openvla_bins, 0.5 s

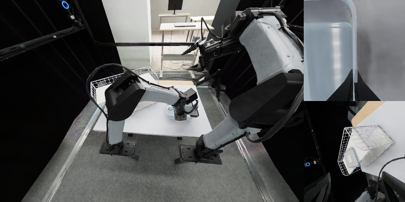R 176 -203 430, -72 4 69, 49 74 47, 78. L 198 109 574, 37 54 76, -8 83 -55, 2. Camera 570, -3 -63 -77

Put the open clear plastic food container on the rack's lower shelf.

128 128 128 128 128 128 205 84 130 125 138 109 106 0
